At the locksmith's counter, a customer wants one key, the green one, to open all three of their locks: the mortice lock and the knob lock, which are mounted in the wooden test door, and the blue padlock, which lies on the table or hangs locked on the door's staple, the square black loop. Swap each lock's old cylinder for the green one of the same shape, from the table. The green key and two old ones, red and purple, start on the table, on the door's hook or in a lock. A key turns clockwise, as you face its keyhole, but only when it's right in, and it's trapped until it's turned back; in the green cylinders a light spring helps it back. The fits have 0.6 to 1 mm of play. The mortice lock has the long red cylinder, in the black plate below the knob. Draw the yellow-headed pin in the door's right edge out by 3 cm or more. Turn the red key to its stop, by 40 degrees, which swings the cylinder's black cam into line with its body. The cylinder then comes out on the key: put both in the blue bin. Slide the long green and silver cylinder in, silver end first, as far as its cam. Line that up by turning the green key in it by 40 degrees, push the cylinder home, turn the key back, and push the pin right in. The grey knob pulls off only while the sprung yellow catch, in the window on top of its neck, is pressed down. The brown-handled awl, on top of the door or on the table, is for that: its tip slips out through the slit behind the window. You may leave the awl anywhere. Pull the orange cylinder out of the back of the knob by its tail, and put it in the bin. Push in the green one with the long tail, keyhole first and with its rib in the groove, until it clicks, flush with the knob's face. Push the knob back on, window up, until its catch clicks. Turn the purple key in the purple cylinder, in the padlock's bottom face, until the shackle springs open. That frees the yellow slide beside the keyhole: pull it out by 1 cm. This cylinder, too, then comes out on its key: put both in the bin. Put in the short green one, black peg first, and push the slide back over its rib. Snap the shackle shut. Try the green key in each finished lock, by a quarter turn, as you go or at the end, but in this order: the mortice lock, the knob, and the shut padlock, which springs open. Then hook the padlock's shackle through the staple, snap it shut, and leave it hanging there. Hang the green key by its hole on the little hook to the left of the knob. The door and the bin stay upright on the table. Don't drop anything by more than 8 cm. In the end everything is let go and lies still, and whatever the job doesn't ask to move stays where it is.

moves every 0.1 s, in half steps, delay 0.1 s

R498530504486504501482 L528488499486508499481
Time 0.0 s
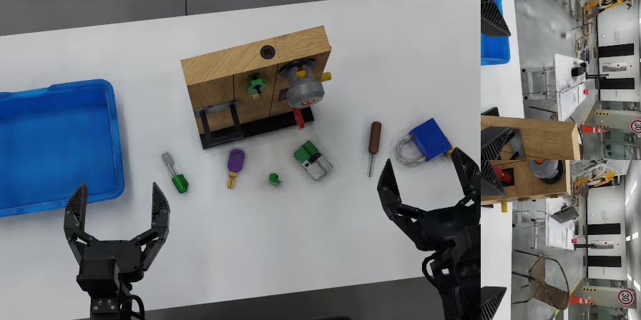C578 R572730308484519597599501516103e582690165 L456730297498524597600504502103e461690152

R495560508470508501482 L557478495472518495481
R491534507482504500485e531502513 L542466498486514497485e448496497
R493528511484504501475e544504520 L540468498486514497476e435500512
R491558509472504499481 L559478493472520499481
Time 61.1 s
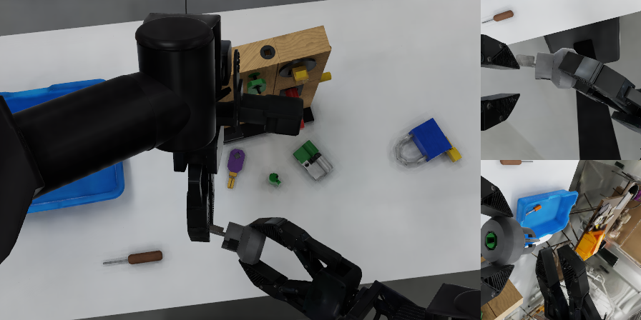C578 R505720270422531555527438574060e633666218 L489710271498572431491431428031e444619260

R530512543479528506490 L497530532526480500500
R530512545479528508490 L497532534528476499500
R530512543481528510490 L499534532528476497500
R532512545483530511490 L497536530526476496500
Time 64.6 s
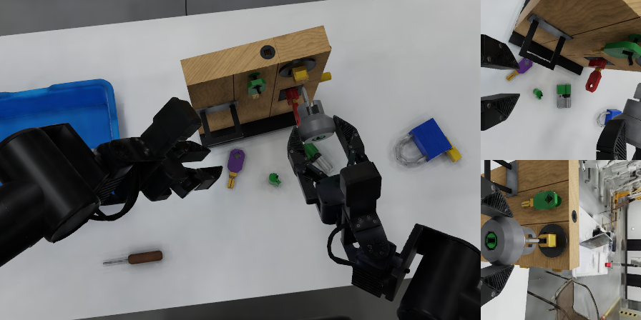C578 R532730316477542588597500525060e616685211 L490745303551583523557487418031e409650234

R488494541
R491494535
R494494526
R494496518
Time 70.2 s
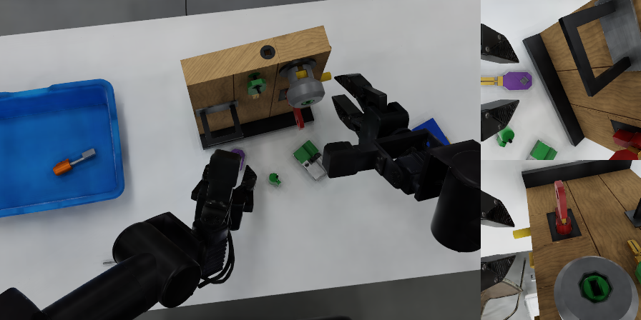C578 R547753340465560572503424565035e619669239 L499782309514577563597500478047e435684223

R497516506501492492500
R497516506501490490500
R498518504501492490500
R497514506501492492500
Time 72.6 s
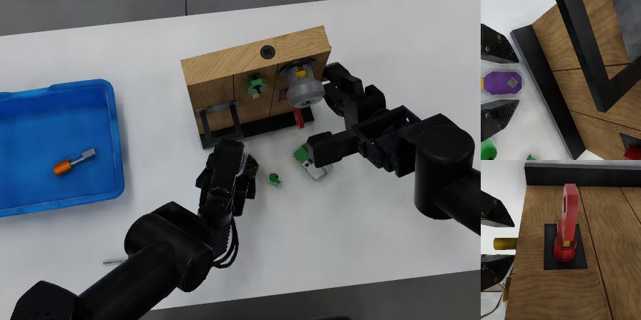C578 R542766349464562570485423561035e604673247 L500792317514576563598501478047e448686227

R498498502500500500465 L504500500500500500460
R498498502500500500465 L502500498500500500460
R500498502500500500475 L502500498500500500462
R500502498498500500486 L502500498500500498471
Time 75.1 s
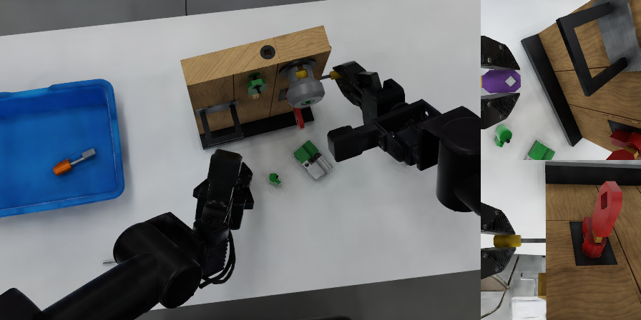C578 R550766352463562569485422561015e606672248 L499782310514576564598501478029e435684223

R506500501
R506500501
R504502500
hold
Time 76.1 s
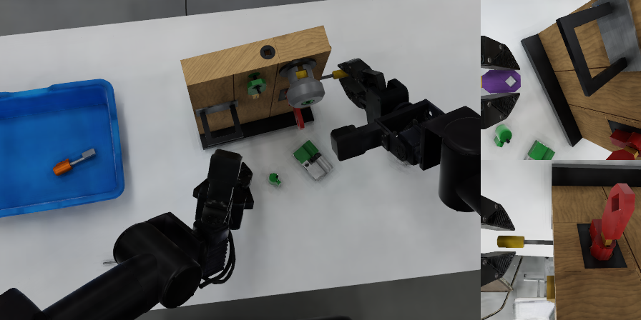C578 R552766351465563570485423562030e608671247 L500782309515576563597500476029e435684223

R509468469 L516498479500522502490
R492476473497508512500 L520496480498522502490
R483474468494516520500 L529496468498532502490
R479476466494520522500 L535494463498538502490
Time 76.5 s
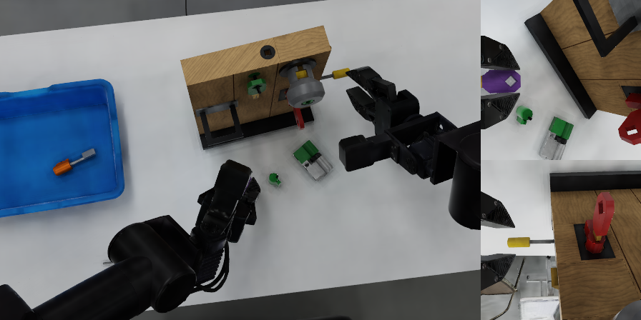C578 R554760344465563570492424564033e616669242 L505782302526578557591500458029e432682224

R475480470492524523500 L532496461498538504490
R468482471492524525500 L533494465500538502490
R470482473494524526500 L533494463502538500490
R474484474494524526500 L530496463502536500490e492492503
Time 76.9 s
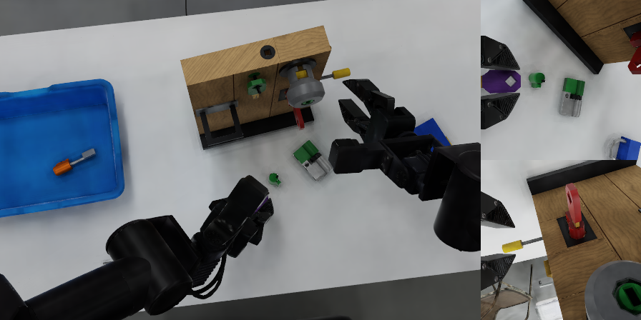C578 R551757338468561572516428568033e619671237 L513782293540579547576501435029e429679226

R472484473494522526500 L532498461502536498490
R470482473493522528500 L534498461502536498490
R470482473493524528500 L532500459502538498490
R472482473493524528500 L531500465502536496490
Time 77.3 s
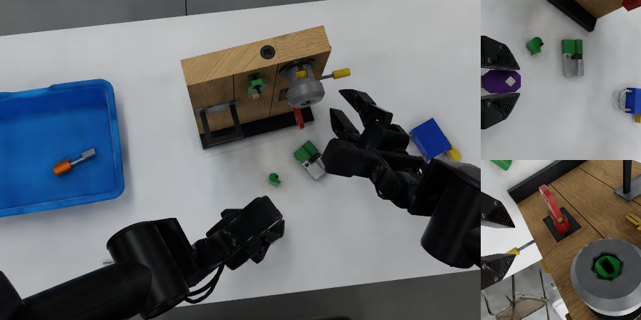C578 R547755333471560574540437567033e619674232 L519782284552578535555501417029e428677228

R470482473493524528500 L529508465502534498490
R474482476494524526495e489530463 L518528478502522500490
R472482473495522528495e488530459 L511540489502512500490
R474482472495524530494 L503544492
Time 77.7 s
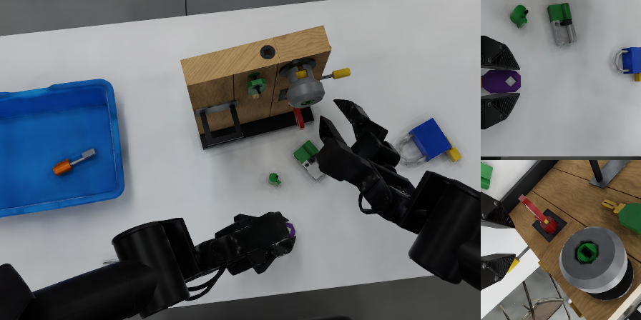C578 R542753327473559576562450560032e617679226 L524785279559576526538502407029e431677229

R476484472493526530500 L503542492
R474482476495524528500 L502524496
R476482478497522528500 L502510496
R475490484495522528500
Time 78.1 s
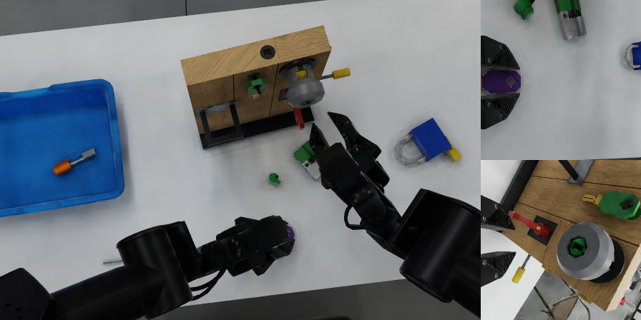C578 R539751322476557578580466549027e615684219 L525791278559577525537502407029e435680229

R475496490495522528500
R476504498497522528500
R482510502498520524500
R486510505498516518500
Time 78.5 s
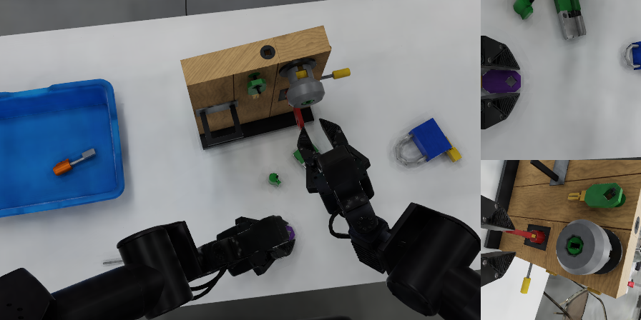C578 R534751320477555580591484537027e610688213 L525791278559577525537502407029e435680229

R487506507499512514500
R489504507499512514500
R491502509499512514500
R489504507499510512500
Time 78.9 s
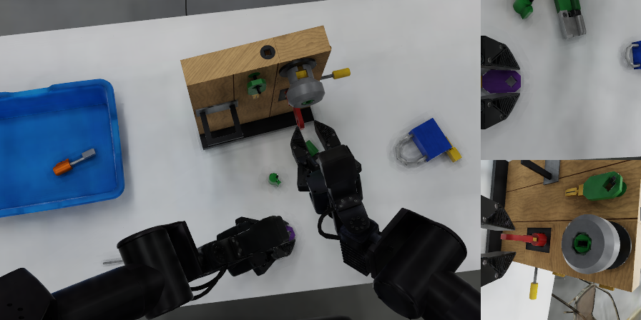C578 R531754320479555581595494529027e604691211 L525791278559577525537502407029e435680229

R491504507499510512500
R495500506501506508500 L500500500500500500521
R499494506 L500500500500500500521
R499492506 L500500500500500500518
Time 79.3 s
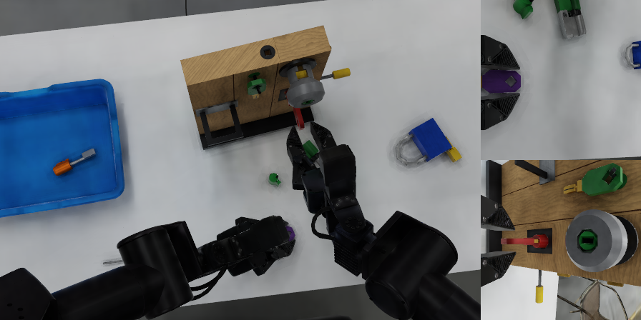C578 R530756320479554581597500525027e601693210 L525791278559577525536502407036e435680229

R499492506 L500500498500500500508
R499492506
R499490506
R498492504
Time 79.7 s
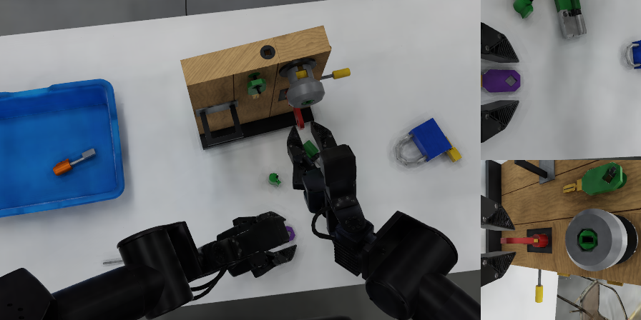C578 R530755321479554582597500525027e601693210 L525791278559577525536502407049e435680229

R498494502
hold
hold
hold
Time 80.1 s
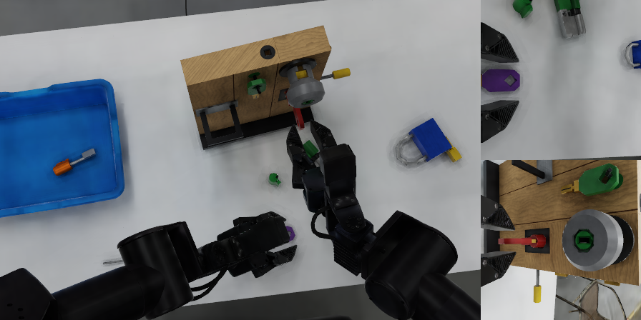C578 R530755321479553582597500525027e601693210 L525791277559577525536502407049e434680229

hold
R496512520 L480476494
R493524537500502498500 L463454487
R493524537 L451442491
R489516527 L451440491
R495510514 L470464497
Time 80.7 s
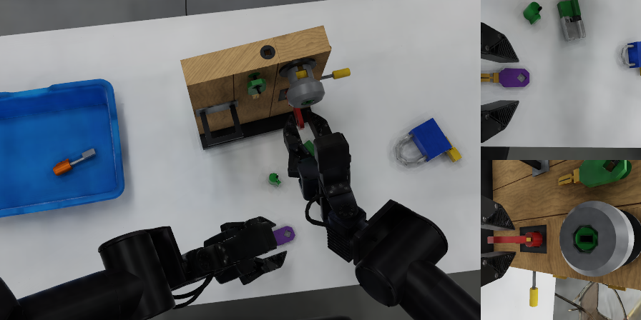C578 R529758327481553582597499523027e597694213 L519783274559577524536501407049e425676228

R495504506 L488488505
R498502500500500500473 L500498502
R498500500500500500473
R498500500500498500482 L500498504
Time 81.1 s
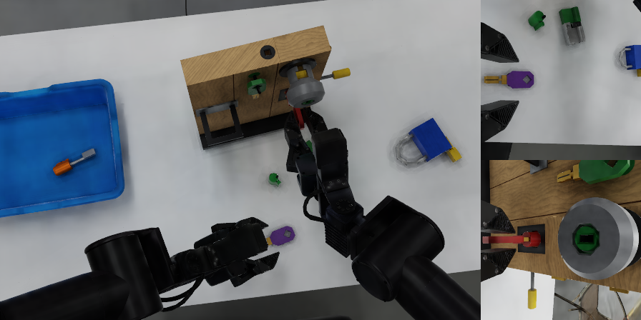C578 R528759328481553582597499523014e595694215 L516780273559577524536501407049e421673227

R502502500500500500493 L500498504
R502502500500500500493
R500500500500500500493
R500500500497500512493 L488472503495494488500
R500500500492498525493 L474446504490488477500
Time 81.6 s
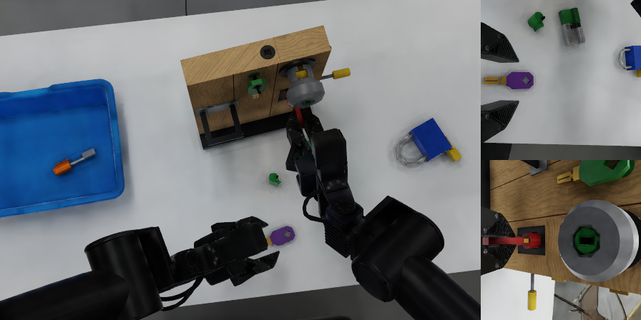C578 R528759328479553582597501524008e595694214 L516778274561576524537500407049e420672226

R502500500494500522493 L467458505493488483500
R502500498494500522493 L468460501493488483508
R500500498491500527493 L470444497490488475508
R502500500494500520493 L470460501491490483506
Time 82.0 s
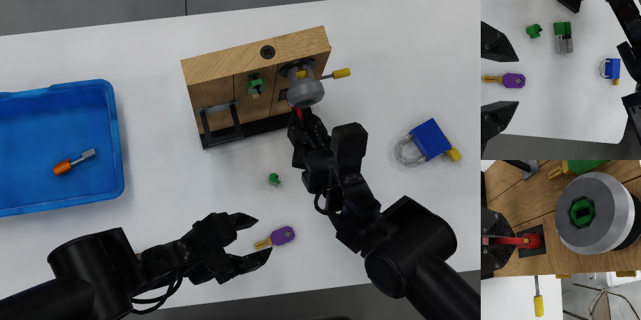C578 R528759328469553579595519524008e597694213 L511768275570567525544488411053e412669221

R502500500494500522493 L470460501491490483507e469490463
R500500500491500529493 L472442499490488475505e466488457
R502500500494500522493 L470460501491488483500
R502500500494500522493 L470462499489490483506
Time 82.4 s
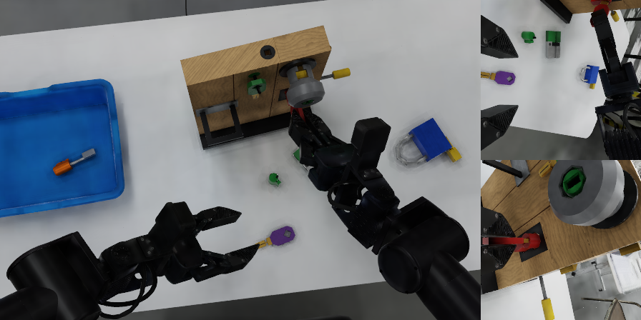C578 R528759328460551576590537523008e598694212 L505758276577558527548476416060e405665214

R500500500491500527493 L472442501488490475505
R502500500494500520493 L470460503491492483500
R502500500494500522493 L472460501489494483500
R500500500491500529493 L472444499486492477500
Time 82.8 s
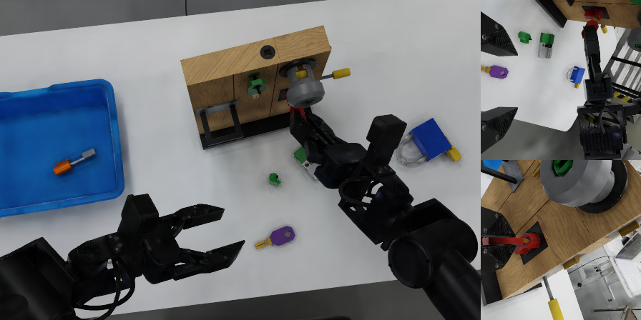C578 R527759328451547573583552522008e598694212 L500748276583548528548463421065e401662210

R502500502492500521493 L472458503491494485500
R502500502492500519493 L472458501489496483500
R500500500491500527493 L470442503486494475500
R500500500494500522493 L471458507489494483500
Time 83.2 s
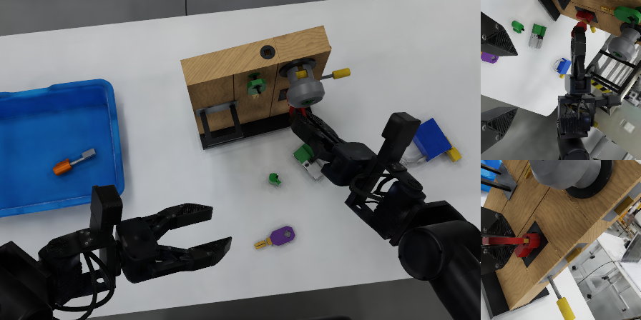C578 R527758328443542571572567519008e598694212 L495737276589538527544448427065e398658207

R502502500498500500493 L474460504489496483500
R502502500501500490493 L474450502488498479500
R500500500503500490493 L471456505489498483500
R502500496503500494493 L477464506491498487500
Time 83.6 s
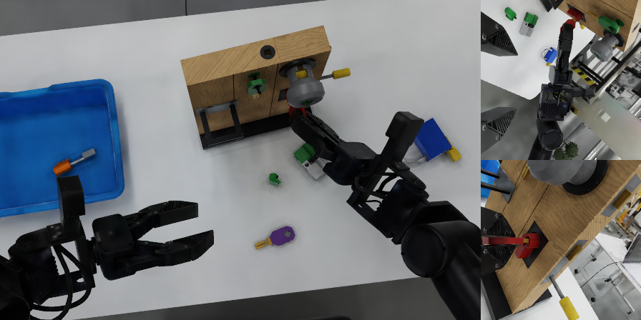C578 R527758328442541570571568518008e598694213 L490728276593527527538436433065e395655204

R503500494 L479470506493496489500e495496486
R503502494 L484474505495498489500e495498486
R503502494 L488482499495498491500
R501500494 L490488499495498493500
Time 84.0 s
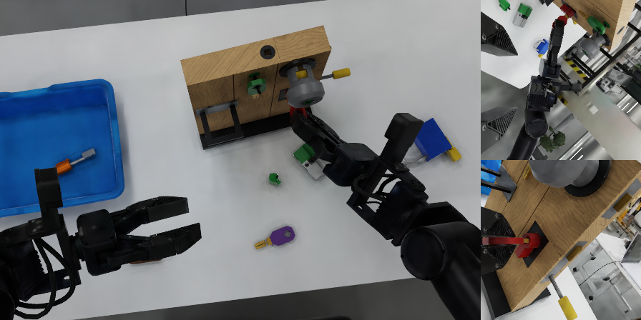C578 R528758328443542571572567519008e598694212 L487721278594520527533430437065e394653202

R501502494 L490488499497500494500
R500502496 L492488499497500494500
R500500496 L492492501
R503500490 L494496501
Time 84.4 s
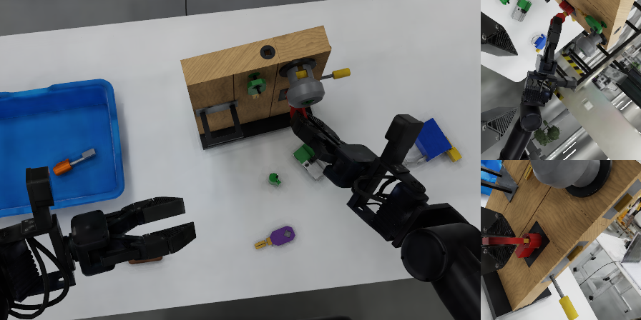C578 R528758327443542571572567519008e599694211 L485719278595517527530427439065e394652202

R503502486
R503502490
R500500496
hold
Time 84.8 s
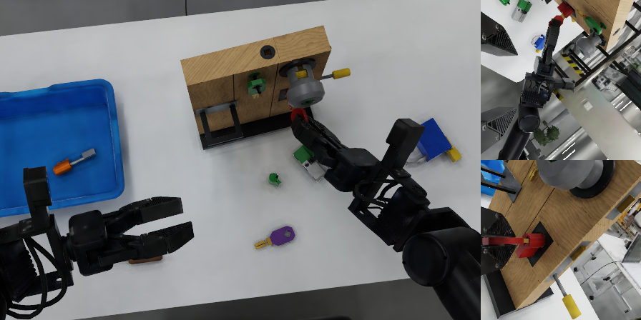C578 R528758326443542571572567519008e599694210 L485719278595517527530426439065e394652202

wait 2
R503500486 L519518516488496499500
R507500472498502500493 L539536530478494496500
R509502467 L549540537478496494500
R507500467 L549542537478496496500
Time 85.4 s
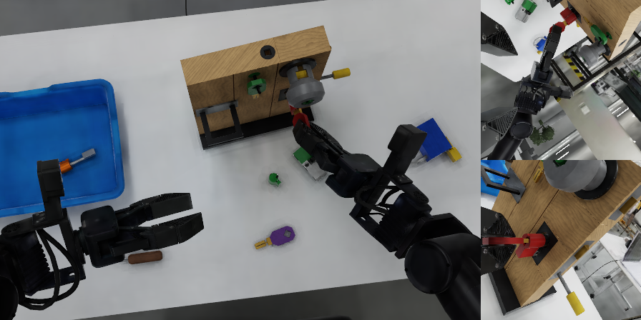C578 R529758322443542571572567518008e601693207 L489723281594518528530420448065e396656205

R509500467 L549544539476494498500
R507500467498502500493 L551544537476494496500
R509500463 L551544537476496496500
R508498459 L551546535476496496500
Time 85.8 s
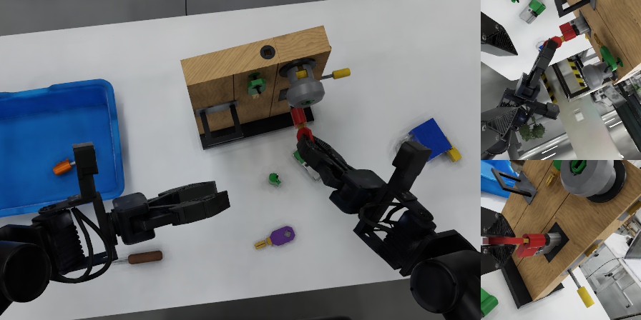C578 R531758316444543571573566517008e604693201 L498732289594520529530411465065e404663214

R510500457 L549542537478494496500
R493484449507496507493 L530526521486496499500
R479472442513490513493 L512510505
R471474439513490515493 L500504502
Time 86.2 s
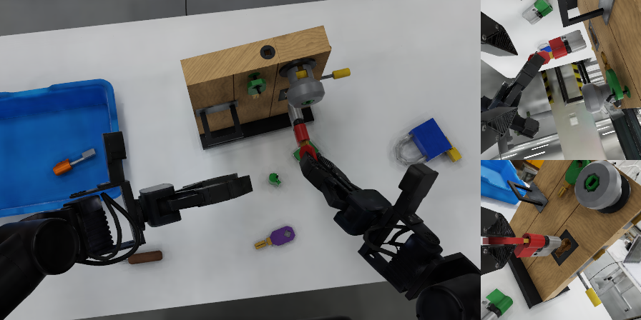C578 R530756306441539571570568521008e607691194 L506738294593521529528407477065e411669220

R471476439513490515493
R465470439514488517493
R467472443513490515493
R479484462507494511493
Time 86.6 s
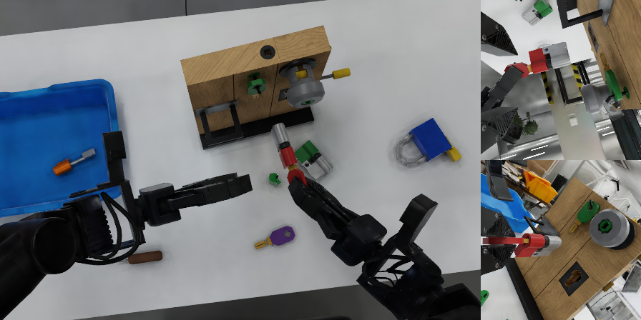C578 R525750295432524569560573534008e607690188 L506738294593522529529407477065e412669221

R483486468507494509493
R482482472509496509493e486502479
R481486470507496509493e486502479
R488488477505496507493
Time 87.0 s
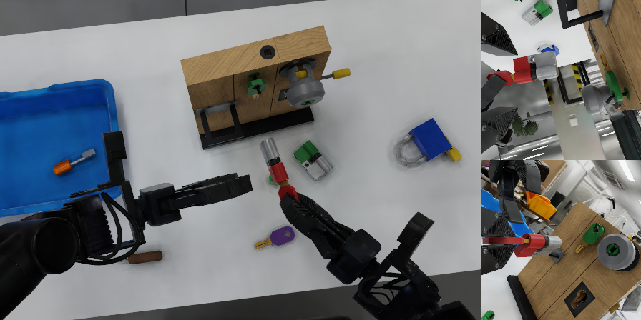C578 R521747288428516567554574540008e606690184 L506738294593522529529407477065e412669221

R491490485506496505493
R491492485504498504493
R491492487504498504493
R489492487504498504493
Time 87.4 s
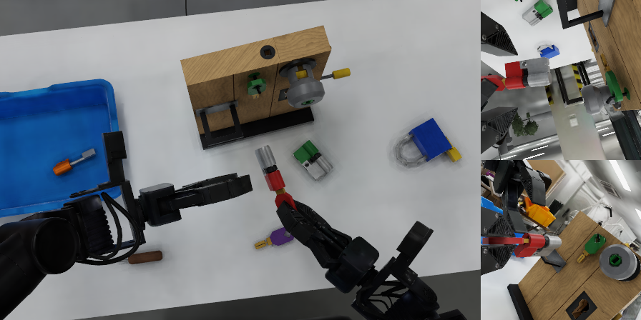C578 R519745285426511566551574544008e605690182 L506738294593522529529407477065e412669221

R491492487504498504493
R491492487504498504493
R493494491
R494496497
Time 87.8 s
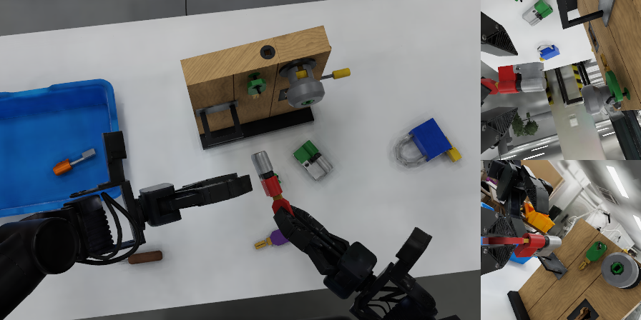C578 R518744282425508566548574546008e605690181 L506738294593522529529407477065e412669221

R496496500
R498496500
R498496500
R498496500
R498498500
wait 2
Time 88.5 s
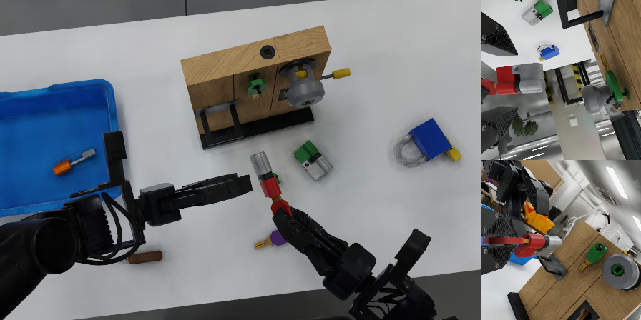C578 R518743282425508566548575546008e604690181 L506738294593522529529407477065e412669221

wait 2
L526508506492500501500
L551516515482498500500
L555510515488498499500
L541506512
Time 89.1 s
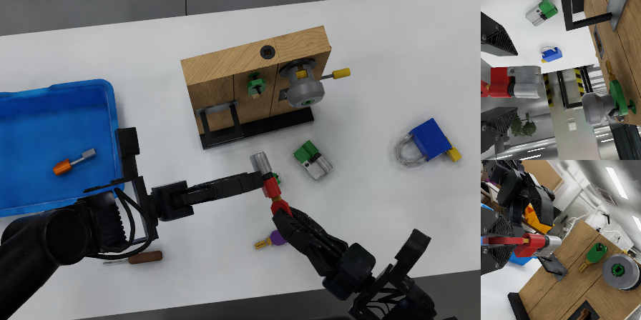C578 R518744282425508566548575546008e604690181 L512741296593525528530406485065e415670223

L520502506
L506500501
L500500500498500500460
L500500500498500500460
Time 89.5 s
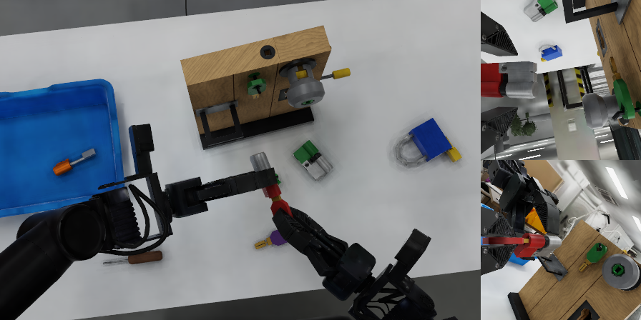C578 R518744282425508566548575546008e604690181 L515741297593525528530406485061e418671225

L498500502500500500460
L500498502502500500460
L500498502500500500460
L500500502500500500460
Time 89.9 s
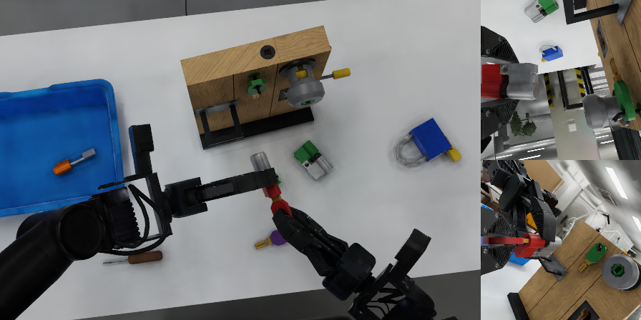C578 R518743282425507566548575546008e604690181 L515741297593525528530406486044e418671225

R500500500500500500519
R500500500500500500519
R500500500500500500516
R500500500500500500507
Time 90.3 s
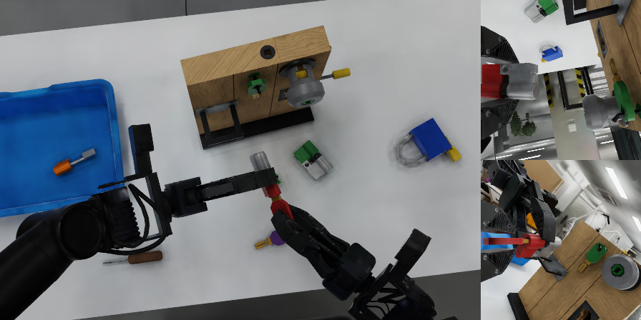C578 R518743282425507566548575546022e604690181 L515741297593525528530406486044e418671225

hold
hold
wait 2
R517498486
R535496471
